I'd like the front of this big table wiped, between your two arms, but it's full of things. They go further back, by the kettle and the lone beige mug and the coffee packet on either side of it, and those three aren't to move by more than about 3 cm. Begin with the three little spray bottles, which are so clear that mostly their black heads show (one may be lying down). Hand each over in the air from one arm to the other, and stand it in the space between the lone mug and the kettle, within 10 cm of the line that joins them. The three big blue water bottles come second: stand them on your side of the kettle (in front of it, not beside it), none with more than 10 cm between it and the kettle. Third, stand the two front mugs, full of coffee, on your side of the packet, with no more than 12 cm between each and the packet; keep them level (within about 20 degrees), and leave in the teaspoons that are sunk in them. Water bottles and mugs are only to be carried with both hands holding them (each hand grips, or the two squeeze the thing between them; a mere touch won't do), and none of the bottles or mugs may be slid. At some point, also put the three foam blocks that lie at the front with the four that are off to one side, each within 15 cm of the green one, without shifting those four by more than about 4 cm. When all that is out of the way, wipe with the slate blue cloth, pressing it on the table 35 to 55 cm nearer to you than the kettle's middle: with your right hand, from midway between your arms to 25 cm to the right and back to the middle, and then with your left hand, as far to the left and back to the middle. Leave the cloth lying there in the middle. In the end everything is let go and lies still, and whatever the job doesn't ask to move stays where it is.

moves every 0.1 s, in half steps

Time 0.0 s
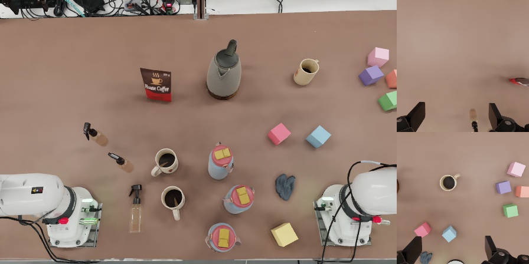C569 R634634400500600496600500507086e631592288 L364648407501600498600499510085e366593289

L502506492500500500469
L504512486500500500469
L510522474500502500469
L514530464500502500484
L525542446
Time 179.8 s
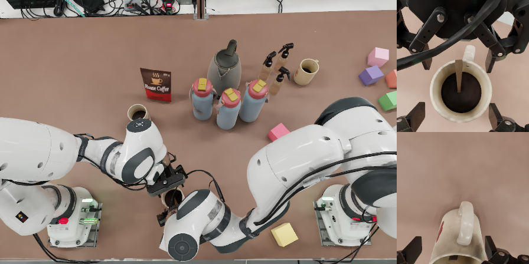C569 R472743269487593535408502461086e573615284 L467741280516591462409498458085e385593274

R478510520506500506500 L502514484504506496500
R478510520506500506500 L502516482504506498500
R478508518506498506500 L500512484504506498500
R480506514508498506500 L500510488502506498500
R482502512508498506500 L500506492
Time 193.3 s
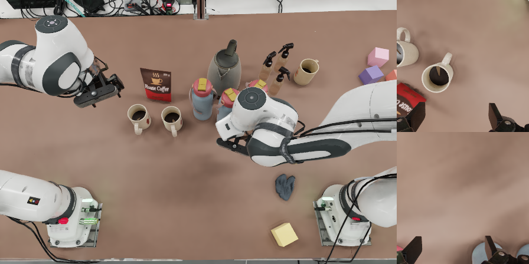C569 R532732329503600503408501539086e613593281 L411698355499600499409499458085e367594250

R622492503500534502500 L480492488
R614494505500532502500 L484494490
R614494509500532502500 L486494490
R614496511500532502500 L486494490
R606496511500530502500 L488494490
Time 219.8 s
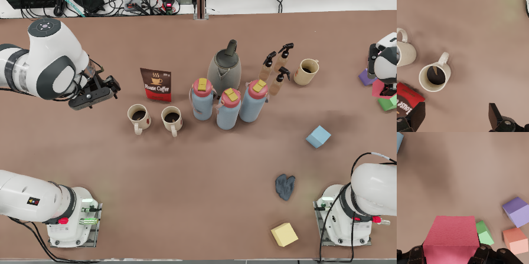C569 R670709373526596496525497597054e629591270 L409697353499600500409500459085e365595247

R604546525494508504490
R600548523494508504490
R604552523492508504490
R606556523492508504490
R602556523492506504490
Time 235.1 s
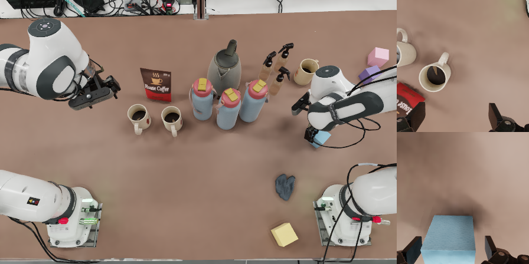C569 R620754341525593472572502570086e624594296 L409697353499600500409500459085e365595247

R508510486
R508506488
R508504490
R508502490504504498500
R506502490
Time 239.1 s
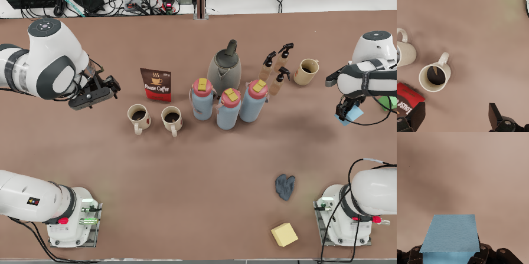C569 R643730354519594471584500554054e630591281 L409697353499600500409500459085e365595247

R596502537496520498490
R596504533494518498490
R602510527494518498490
R608512521494518496490
R606516517494518496490
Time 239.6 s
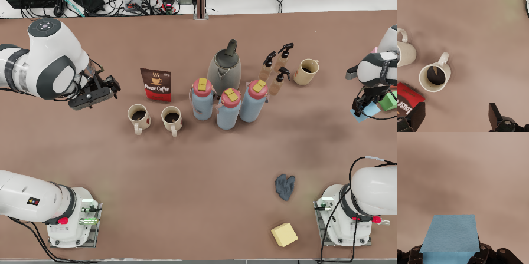C569 R658728356513594469591501542054e632591283 L409697353499600500409500459085e365595247

R610518509494518496490
R614520503492520496490
R610520501492518496490
R614522501492518494490
R618524501492520494490
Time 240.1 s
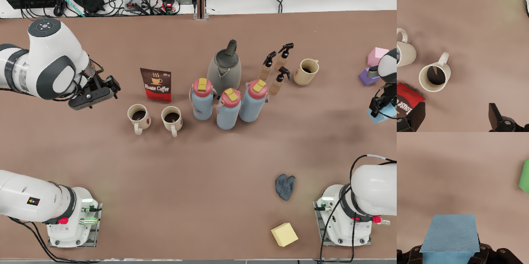C569 R674728354508594467596502529054e636592285 L409697353499600500409500459085e365595247

R614524503492518494490
R618528505492518496490
R622530507492518496490
R616530507492518496490
R618534511492520496490
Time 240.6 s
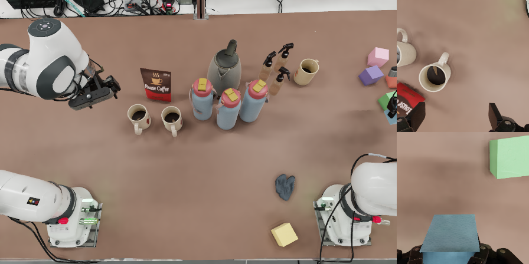C569 R691728352504594467599501516054e640593291 L409697353499600500409500459085e365595247

R618536513492520496490
R612538515492520498490
R610548519492520500490
R608558521492520500490
R584554519492516500490
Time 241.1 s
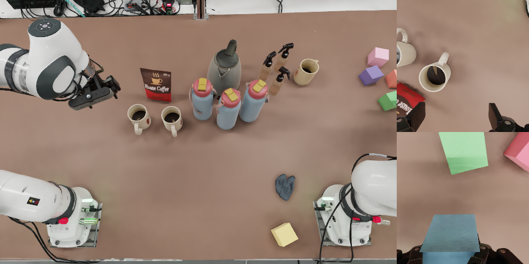C569 R707731353501594466600500504054e646597299 L409697353499600500409500459085e365595247

R562570517492510500490
R544582516494506502490
R532594516496504500490
R530598514
R530582512
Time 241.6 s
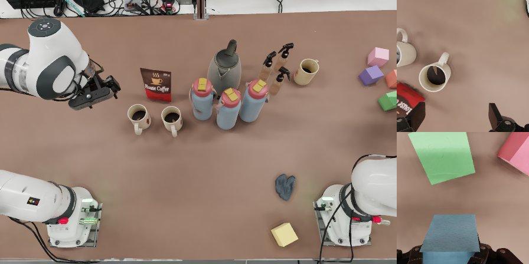C569 R711741354500593464600501501054e650601307 L409697353499600500409500459085e365595247

R528576510
R528568512
R526560512
R524560510
R524558510
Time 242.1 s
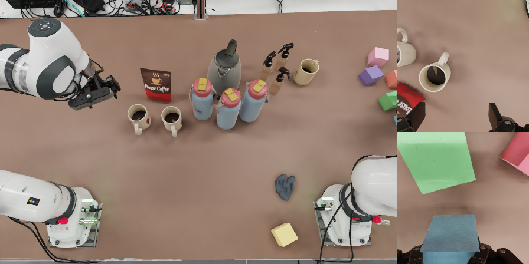C569 R711747354500593464600501501054e652604311 L409697353499600500409500459085e365595247

R524556510
R522556510
R522556510
R522556510
R522552510
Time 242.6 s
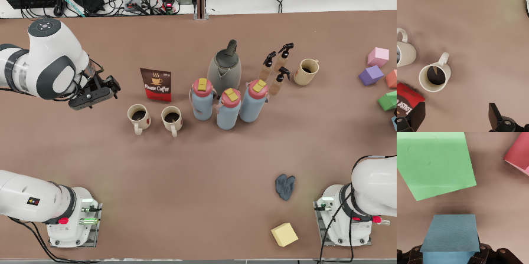C569 R712750354500593464600501501054e653605314 L409697353499600500409500459085e365595247

R522546510
R522542510
R520538510
R520536510
R518534506
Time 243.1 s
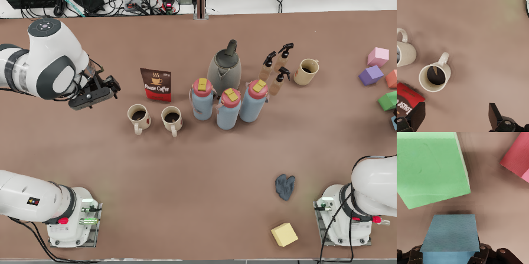C569 R713752355500593464600500500054e654607315 L409697353499600500409500459085e365595247

R512532502
R504524498
R500514496
R498502498
R498498498
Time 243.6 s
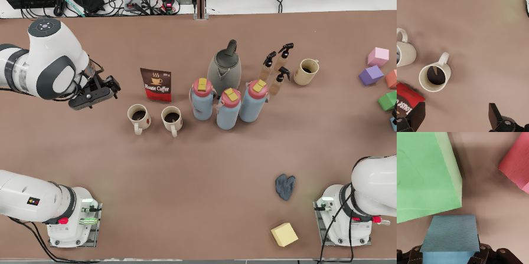C569 R715756355500593463600500500054e656610319 L409697353499600500409500459085e365595247

R498498496
R498498500500500500533
R498500502500500500533
R498500502500500500533
R498500502500500500525
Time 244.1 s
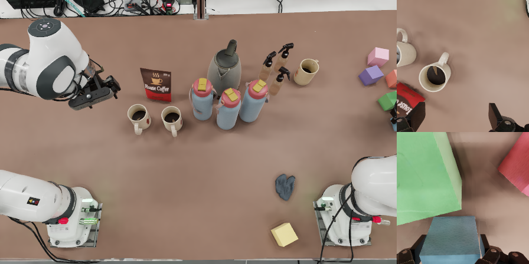C569 R715757356500593463600500500080e656610319 L409697353499600500409500459085e365595247

R498498500500500500512
R498494498
R498486500
R498480504
R496462510
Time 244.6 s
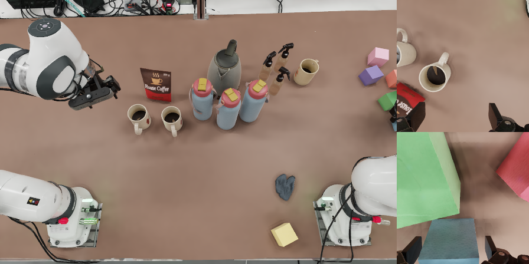C569 R715757357500593463600500500086e656610319 L409697353499600500409500459085e365595247

R496444514
R492416522
R488390528
R456384520508496502500
R428390507518494502500
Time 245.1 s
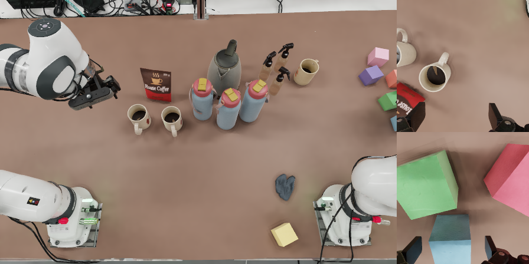C569 R716745363501594465600499501086e654607315 L409697353499600500409500459085e365595247

R400414487522490502500
R382436467522486504500
R384454459522486502500
R382466457520484502500
R382470459518482502500
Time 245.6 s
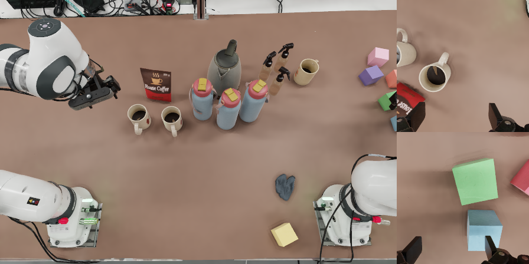C569 R700736363501597476600500507086e645597301 L409697353499600500409500459085e365595247

R390472463516482502500
R390474465516482502500
R390474467514480502500
R396476469514482500500
R394476469512480500500
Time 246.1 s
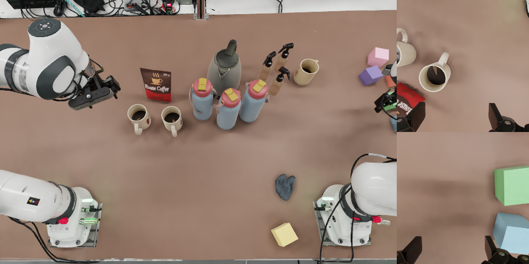C569 R682734360502599483598501518086e639593289 L409697353499600500409500459085e365595247

R390478469512480500500
R396478471512480500500
R394480471510480500500
R392482471510482502500
R398484473510484502500
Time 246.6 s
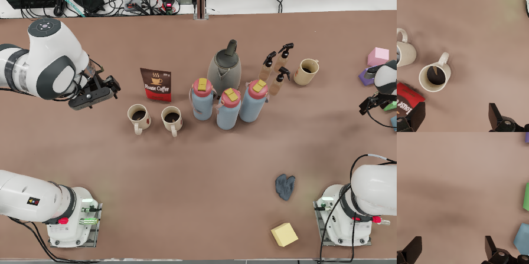C569 R665732359503599488595501531086e634591279 L409697353499600500409500459085e365595247

R394484473508482502500
R394484473508482500500
R398486475508482500500
R396486475508482500500
R396488475506482500500
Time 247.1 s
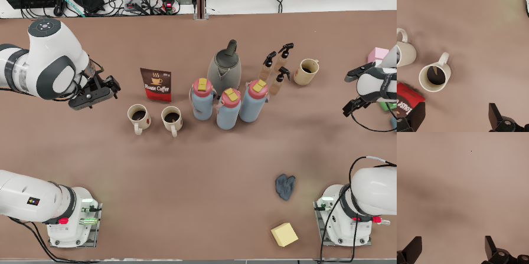C569 R648731358504599490590501543086e631591273 L409697353499600500409500459085e365595247

R402488475506484500500
R402490473506482500500
R400490471506482500500
R408490469506482500500
R406490467506482500500
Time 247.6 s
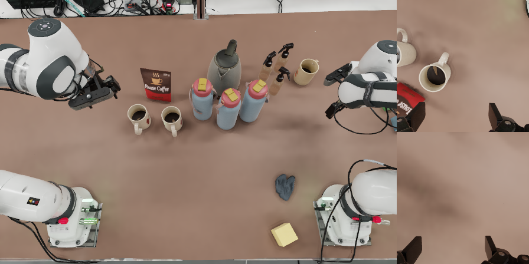C569 R630731357504599491584501554086e630591270 L409697353499600500409500459085e365595247

R406490463504480500500
R412490463504480500500
R412490459504480500500
R413490453504480500500
R421490453506480500500
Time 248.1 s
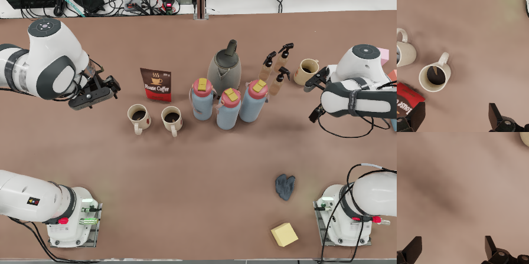C569 R612731354505600492575502566086e629591269 L409697353499600500409500459085e365595247

R421490447506480500500
R421488443506478500500
R427490443506480500500
R429490439506478500500
R429490435506478500500
